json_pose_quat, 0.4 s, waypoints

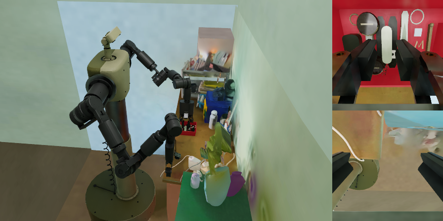R 394 -409 111, -2 2 -100, 0 -100 -2, 78. L 466 63 42, 0 -4 -100, -100 3 0, 24. Camera 472 -1314 1110, -9 82 -56, 99 10 0
{"right": {"position": [0.394, -0.409, 0.111], "rotation": [0.010, -1.000, -0.001, 0.009], "gripper": 0.078}, "left": {"position": [0.466, 0.063, 0.042], "rotation": [0.011, 0.695, -0.719, 0.014], "gripper": 0.024}}

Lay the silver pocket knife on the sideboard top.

{"left": {"position": [0.467, 0.065, 0.031], "rotation": [0.010, 0.697, -0.717, 0.013], "gripper": 0.011}}
